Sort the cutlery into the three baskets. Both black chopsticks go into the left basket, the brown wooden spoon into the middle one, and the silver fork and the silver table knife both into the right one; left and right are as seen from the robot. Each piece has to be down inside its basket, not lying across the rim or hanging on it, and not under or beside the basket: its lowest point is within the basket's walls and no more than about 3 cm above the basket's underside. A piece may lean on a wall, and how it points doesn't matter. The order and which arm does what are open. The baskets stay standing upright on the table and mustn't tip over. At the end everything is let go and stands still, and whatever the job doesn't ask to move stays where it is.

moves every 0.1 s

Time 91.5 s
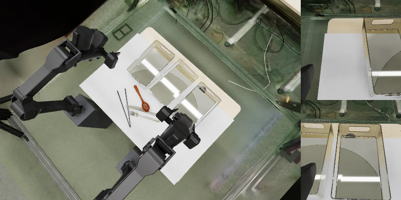C580 R539676264554564555571501430087 L459679346554566553570500429087

R495505503498497501487
R491509507497494502488
R481519515493488504488
R473527519490484505489
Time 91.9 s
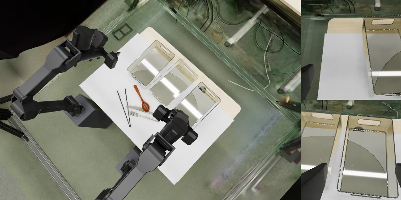C580 R535680267548567556576499435065 L459679346554566553570500429087

R468532523487480505485
R467533524487479505491
R466534524486479503484
R466534524486479502493
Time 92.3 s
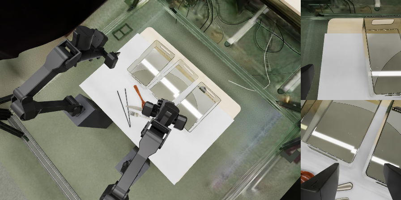C580 R520695277524582552593495464039 L459679346554566553570500429087

R466534524486478501484
R467533523486478499492
R467532524486478497500
R467532524486478497505
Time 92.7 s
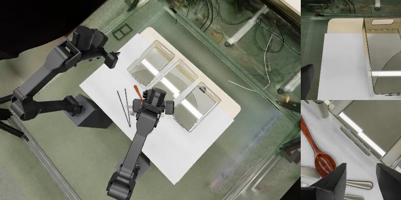C580 R506709286511591540599490496027 L459679346554566553570500429087

R467532524486479496500
R466532524487478495500
R469531523488479493500
R471530522489479492500
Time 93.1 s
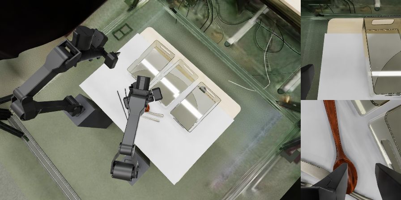C580 R493722295507596525595485528026 L459679346554566553570500429087

R479521516492485494500
R485513511495490496500
R495505505498496498500
R499501502
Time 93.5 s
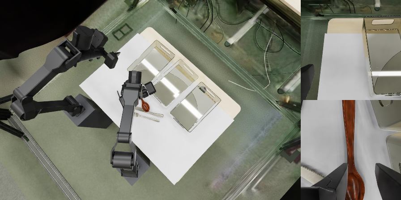C580 R488727299509598520590483541026 L459679346554566553570500429087

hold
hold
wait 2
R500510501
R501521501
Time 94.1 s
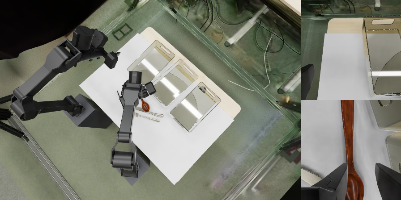C580 R488729299509598520590483541026 L459679346554566553570500429087

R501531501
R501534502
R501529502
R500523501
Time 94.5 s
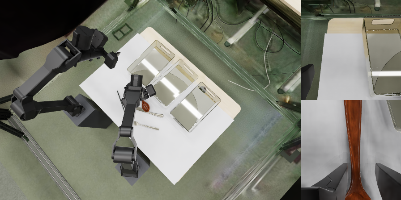C580 R489741299509598520590483541026 L459679346554566553570500429087

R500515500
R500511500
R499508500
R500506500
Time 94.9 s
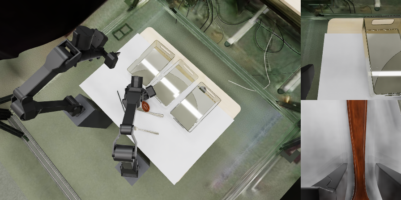C580 R489746299509598520590483541026 L459679346554566553570500429087

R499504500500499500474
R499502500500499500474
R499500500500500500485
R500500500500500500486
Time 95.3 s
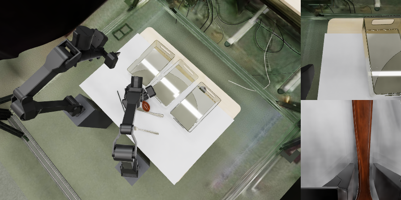C580 R488746299509598520589483542014 L459679346554566553570500429087

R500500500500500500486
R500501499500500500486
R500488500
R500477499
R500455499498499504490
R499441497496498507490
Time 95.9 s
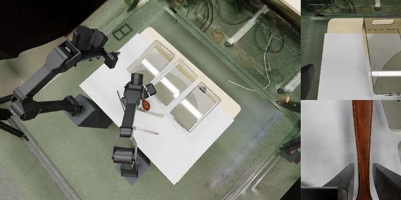C580 R489734299506598518590486542014 L459679346554566553570500429087

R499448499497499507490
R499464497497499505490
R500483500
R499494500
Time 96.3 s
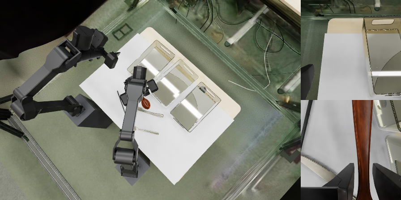C580 R488722299500599515590493543014 L459679346554566553570500429087

hold
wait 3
R507499502501504500490
R513499505501507501490
R527498510501514502490
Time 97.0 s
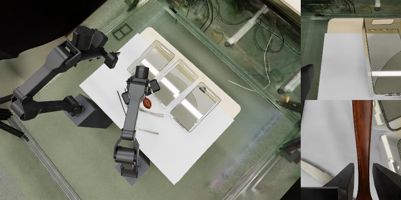C580 R492722301501599516593493537014 L459679346554566553570500429087

R536498515501520502490
R544497517502524503490
R546497518503525503490
R548498518504525503490
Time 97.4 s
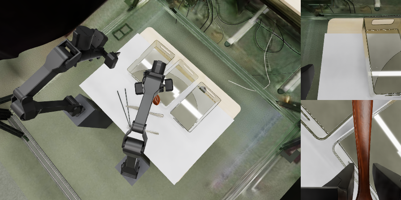C580 R509721308503598519600496505014 L459679346554566553570500429087

R547500518505525503490
R546502518505525503490
R546502518505525502490
R537515514502520502490
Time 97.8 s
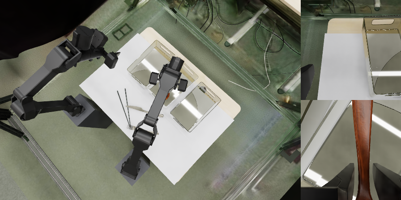C580 R528723315507597523596500471014 L459679346554566553570500429087

R527528510499514502490
R513542506496507502490
R505548503494503502490
R500537501495500502490
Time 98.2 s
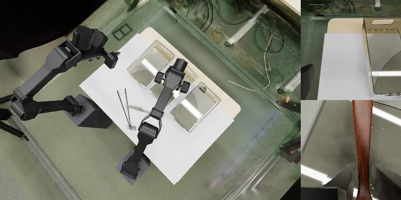C580 R532737317507598518593500462014 L459679346554566553570500429087

R500523500497500502490
R500510499498500501514
R500504500499500500514
R500501500500500500513
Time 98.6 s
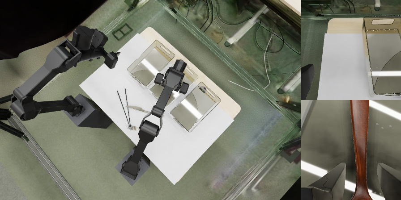C580 R532743317505599514593500462029 L459679346554566553570500429087

hold
hold
hold
hold
R499491498
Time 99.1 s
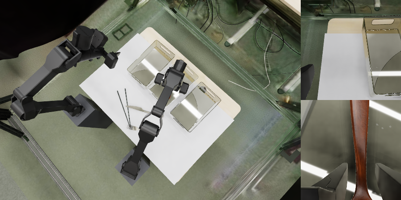C580 R532743317506599514593500462027 L459679346554566553570500429087

R498482496
R495464491502501499500
R492451486503502498500
R486456476502510499500
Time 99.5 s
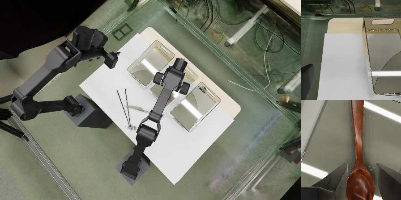C580 R530728312507598517591500459027 L459679346554566553570500429087

R480469468501517500500
R477489460500524502500
R476500458500527502500
R475506458500529502500
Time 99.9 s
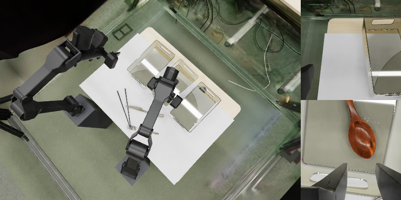C580 R520723297511598513573501432027 L459679346554566553570500429087

R474507458499529502500
R474506458500529502500
R475507456499529502500
R475507457500529502500
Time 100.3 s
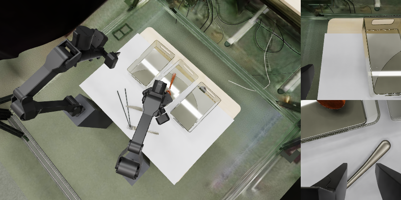C580 R510725279514599506540500409027 L459679346554566553570500429087

R474506457500529502500
R474507457500529502500
R474506457500529502500
R475506459500528502500
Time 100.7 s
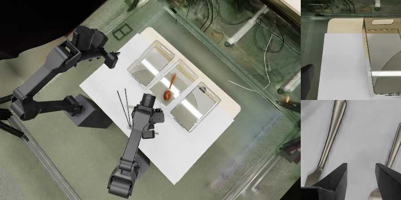C580 R500726262514599500501500400027 L459679346554566553570500429087

R476506461500527502500
R483504471500520501496
R489503480500513500500
R495501491500505500500
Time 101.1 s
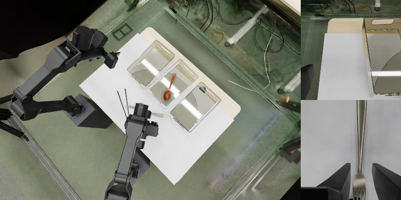C580 R494727252514599497478500402021 L459679346554566553570500429087

R498501497
R500500500
hold
R501511500
R501522500
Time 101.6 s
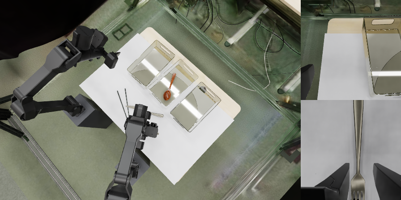C580 R493730251514599497476500403023 L459679346554566553570500429087

R501531500500499500500
R500534500
R500530500
R501524500
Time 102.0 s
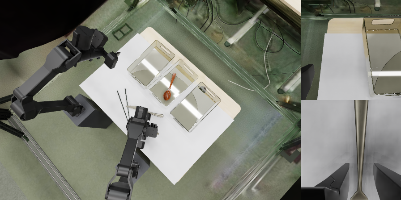C580 R493741251514599497477500403023 L459679346554566553570500429087

R501516500
R500511500
R500508500
R500507500
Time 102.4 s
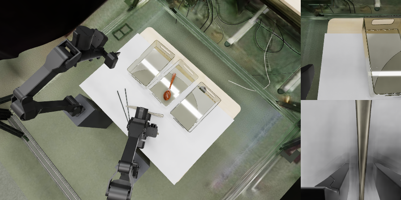C580 R494746251514599497477500403023 L459679346554566553570500429087

R500504499499499500477
R500502500499499500477
R500501499499500501491
R502498502501501500494
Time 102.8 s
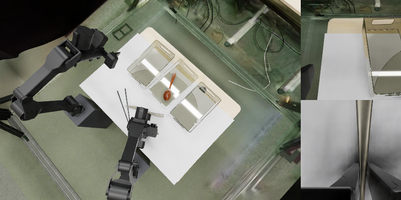C580 R493747251514599497478500402006 L459679346554566553570500429087

R501498501500501500494
R500499500500500500494
R500488500
R500477499
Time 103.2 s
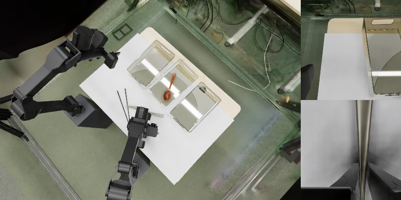C580 R494744251513599497478500403006 L459679346554566553570500429087

R500455499
R500440499
R500447499
R499463499
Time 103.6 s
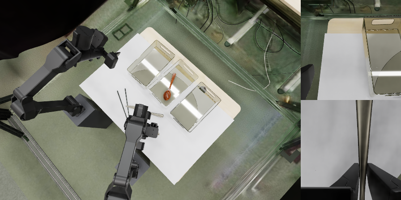C580 R493724251513599496478499403006 L459679346554566553570500429087

R500483500
R500494500
hold
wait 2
R508500503500498500494
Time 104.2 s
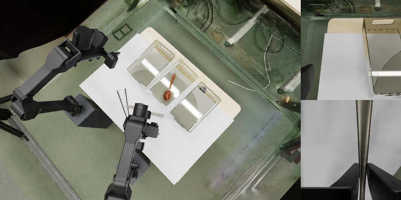C580 R493721251513599496478499403006 L459679346554566553570500429087

R516500506500496500494
R532499512500492499494
R544498518500488499494
R553498521500486499494
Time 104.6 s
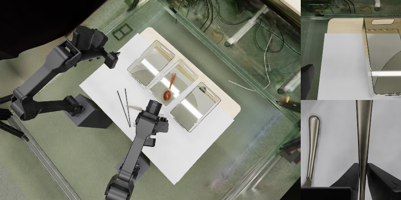C580 R508721256514599498490499400006 L459679346554566553570500429087

R557499522500485499494
R558499522500485499494
R557499522500485498494
R556499522500485498494
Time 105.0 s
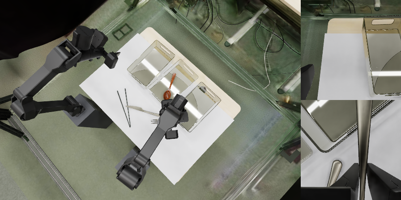C580 R528721264514599501509500400006 L459679346554566553570500429087

R557500522499485498494
R557500522500485499494
R556500522500485499494
R556500522500485498494
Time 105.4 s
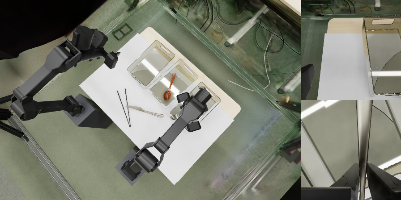C580 R553721274515599505531500405006 L459679346554566553570500429087

R556502522500485498494
R544515517499488500494
R532529512499491502494
R516543507498495504494
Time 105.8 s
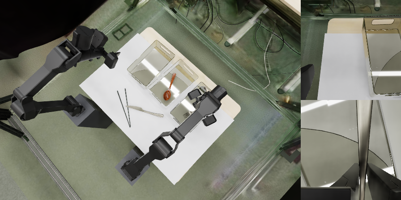C580 R569730280513599506546499411006 L459679346554566553570500429087

R506550503498498505494
R501539501498500503494
R500525501499500502494
R500511501500500501516
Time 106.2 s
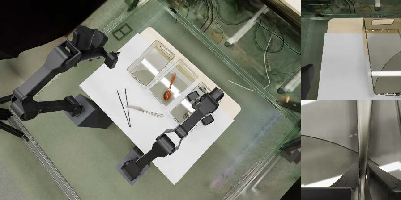C580 R570742280510599504546499411006 L459679346554566553570500429087

R500505500500500501516
R500502500500500500515
hold
hold
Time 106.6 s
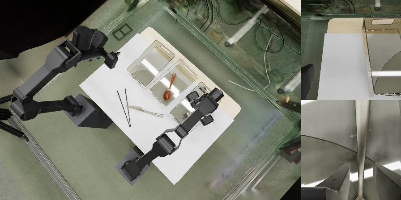C580 R570744280509599504546500411022 L459679346554566553570500429087

hold
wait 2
R498492499
R497483499
R492464500501501498500
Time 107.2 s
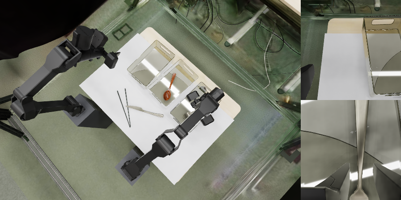C580 R569741280509600504547500412022 L459679346554566553570500429087

R487451499502501497500
R476452499502505497500
R466459498502508498500
R453482497502514500500
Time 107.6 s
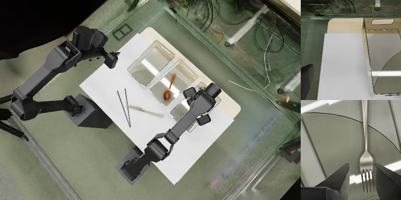C580 R558722280513599506539500408022 L459679346554566553570500429087

R445497498502517501500
R442507497502519502500
R443508497502519502500
R443508498502520502500
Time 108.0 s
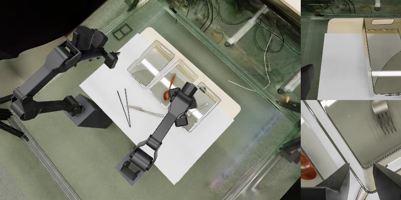C580 R535723279514599505514503401022 L459679346554566553570500429087

R443509498502520501500
R442509497502520501500
R443508498502519501500
R445507498502518501500
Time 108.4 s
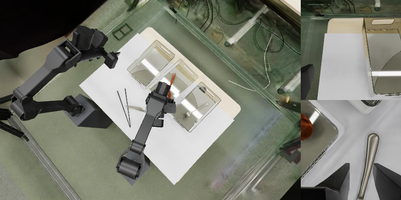C580 R512726278514599503487505401022 L459679346554566553570500429087

R448507498502517501500
R463505498501513501500
R475504498501509500500
R489501499501504500500
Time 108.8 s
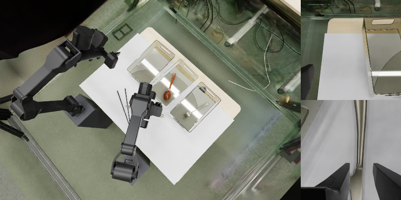C580 R498727277515599502471506404022 L459679346554566553570500429087

R497501499
hold
hold
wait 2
R500511501
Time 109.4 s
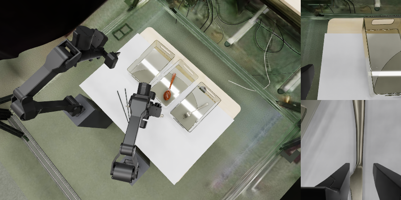C580 R498728277515599502470507405022 L459679346554566553570500429087

R500522501
R500531501
R500534501
R500530501
